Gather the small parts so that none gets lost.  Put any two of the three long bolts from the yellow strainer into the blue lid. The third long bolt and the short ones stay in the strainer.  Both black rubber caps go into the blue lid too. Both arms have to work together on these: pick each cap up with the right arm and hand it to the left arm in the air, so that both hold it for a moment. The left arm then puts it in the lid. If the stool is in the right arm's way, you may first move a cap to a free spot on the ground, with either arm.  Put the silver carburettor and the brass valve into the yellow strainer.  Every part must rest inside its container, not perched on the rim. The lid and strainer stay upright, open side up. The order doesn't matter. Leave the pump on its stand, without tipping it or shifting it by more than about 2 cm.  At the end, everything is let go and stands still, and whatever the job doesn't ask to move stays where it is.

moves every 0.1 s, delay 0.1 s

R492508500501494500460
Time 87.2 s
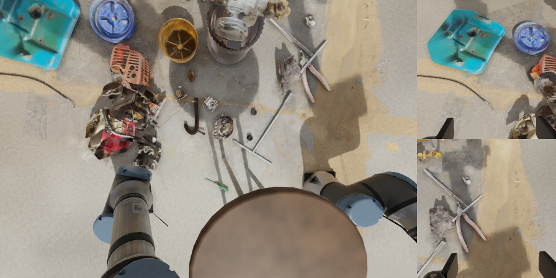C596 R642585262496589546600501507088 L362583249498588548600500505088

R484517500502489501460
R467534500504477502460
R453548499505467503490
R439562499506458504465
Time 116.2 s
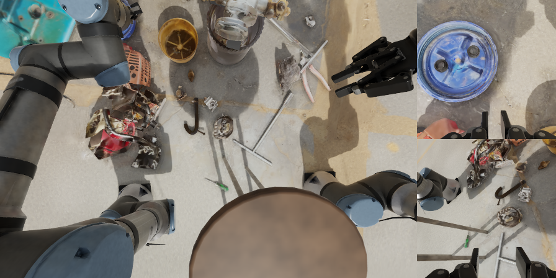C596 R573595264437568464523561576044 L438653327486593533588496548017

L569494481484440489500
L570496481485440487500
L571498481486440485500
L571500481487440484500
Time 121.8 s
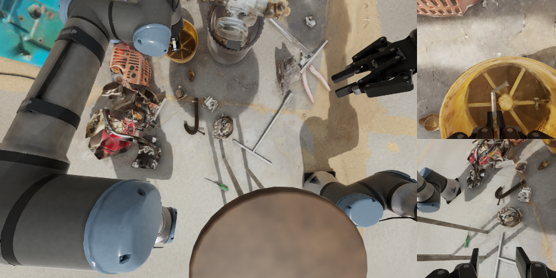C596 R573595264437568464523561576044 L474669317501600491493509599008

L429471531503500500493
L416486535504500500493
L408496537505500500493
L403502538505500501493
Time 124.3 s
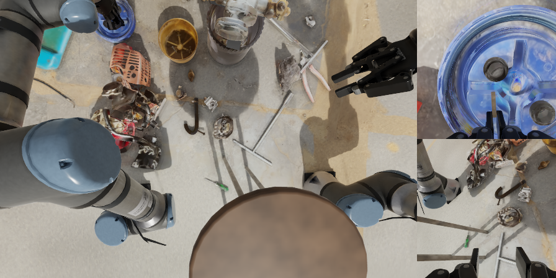C596 R573595264437568464523561576044 L419680339500600499493501600008

hold
hold
L500499500501500500514
L500500500500500500511
L500500500500500500511
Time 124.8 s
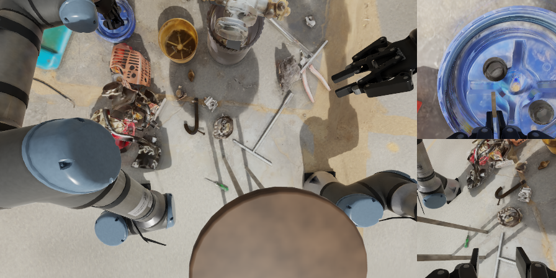C596 R573595264437568464523561576044 L419679339500600499493501600008

L500501499500500500511
L500501499500500500510
hold
hold
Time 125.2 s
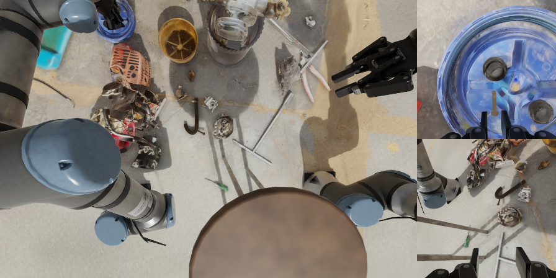C596 R573595264437568464523561576044 L419679339500600500493500600018

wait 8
L500489501
L500479501
L507461498500493501495
L514446495501485501495
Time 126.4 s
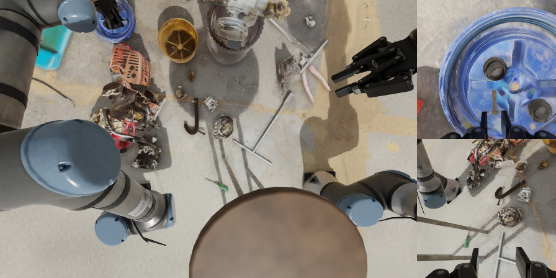C596 R573595264437568464523561576044 L419677339500600500493500600018

L527449490501471501495
L538457486502459501490
L546468483502449501500
L551477480502444502500
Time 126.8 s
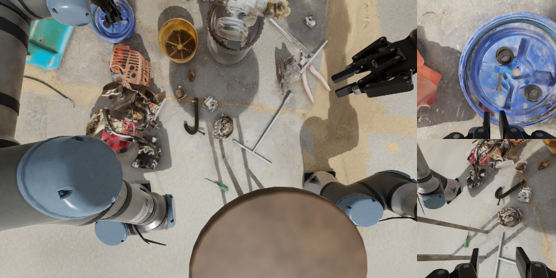C596 R573595264437568464523561576044 L424666338500600501472499596013

L554483479502441502500
L555485478502440502504
L556486478502439502505
L556487478502439502505
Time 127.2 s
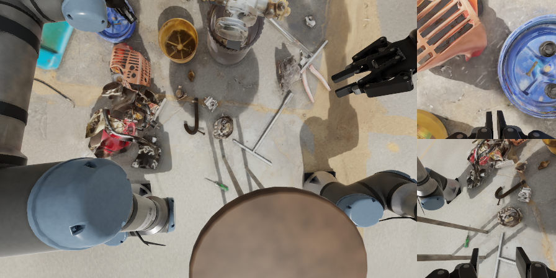C596 R573595264437568464523561576044 L437661333497600502431497572009

L556487478501438503505
L556487478501438503500
L555487478500438503500
L555487478500439503500
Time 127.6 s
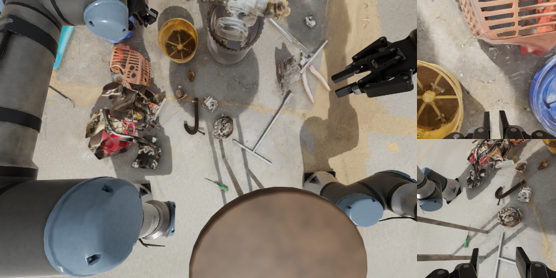C596 R573595264437568464523561576044 L450658328495600501404495528014

L555486478500439503500
L556487478500439503500
L551499479500443503500
L546512480500448503500
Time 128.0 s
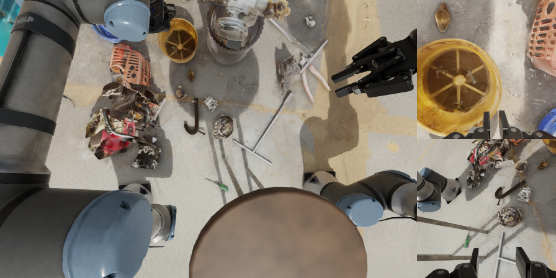C596 R573595264437568464523561576044 L463654323493600497403492478014

L532525485500462502500
L520535489500476502500
L510532492500487501500
L505524495500494501500
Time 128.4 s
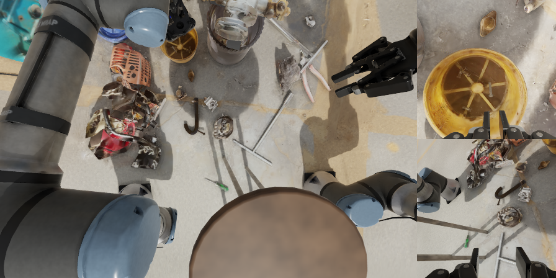C596 R573595264437568464523561576044 L471658319492600495417491446014

L503515497500497500500
L502509498
L501506499
L501505499
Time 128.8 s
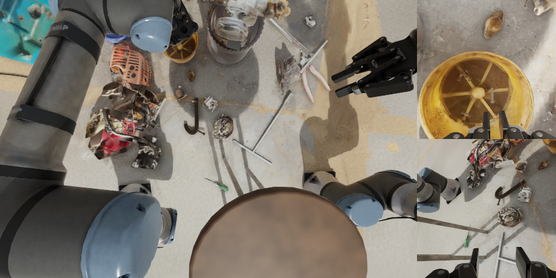C596 R573595264437568464523561576044 L472662318492600495419491442014

L501504499
L501503499
hold
hold
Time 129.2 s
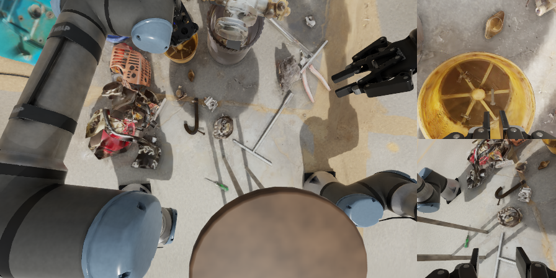C596 R573595264437568464523561576044 L472663318492600495419491442014

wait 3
L498510500499500501500
L497520501
L496537500498500502500
L494550499498500503500
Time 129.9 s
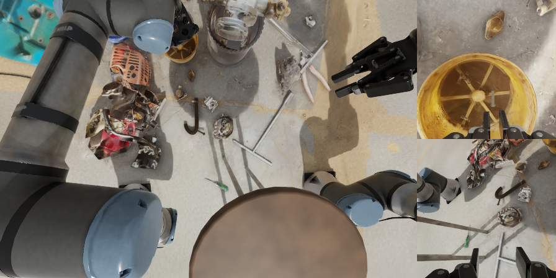C596 R573595264437568464523561576044 L472665318492600494419490442014

L494554498
L494554497
L495544497
L496535498
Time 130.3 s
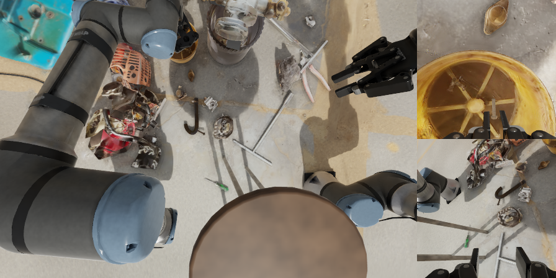C596 R573595264437568464523561576044 L471677318490599493419488443014

L497523499500500499500
L498514500
L499508501502500497500
L500504502503500496500
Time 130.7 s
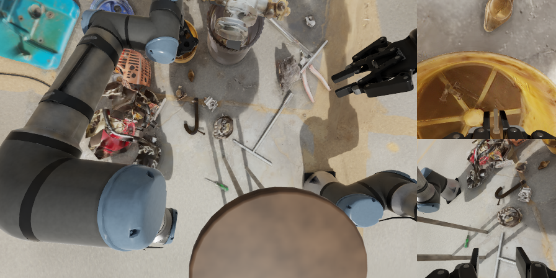C596 R573595264437568464523561576044 L470684317490599493419488443014

L500502502503500496500
L500501501502500497500
L500500500501500498486
L500500500501500499486
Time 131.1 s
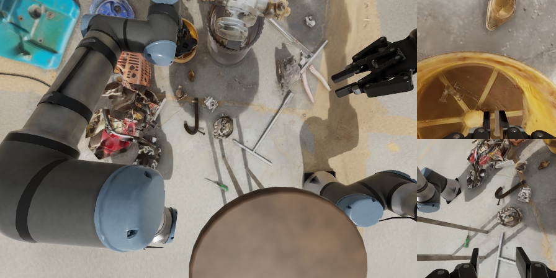C596 R573595264437568464523561576044 L471685318493600495419491443013

L499500500500500500486
hold
L499500499500500500492
hold
